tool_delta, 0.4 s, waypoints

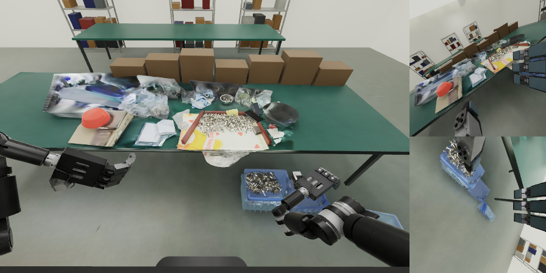R 563 848 495, 16 99 3, -98 16 14, 114, tips -111 -41 144, -161 -173 131, -136 -196 130, -109 -214 123. L -412 568 435, -30 34 89, 95 3 31, 114, tips -112 41 144, -161 174 130, -136 197 129, -109 215 122. Base. Camera 951, 1 70 72, 100 -1 0

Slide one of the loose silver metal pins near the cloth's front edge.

R501500500500500500500t500500500i501501500m501501500r500500500 L500500501500500500500t500500500i501499500m501499500 B519509502
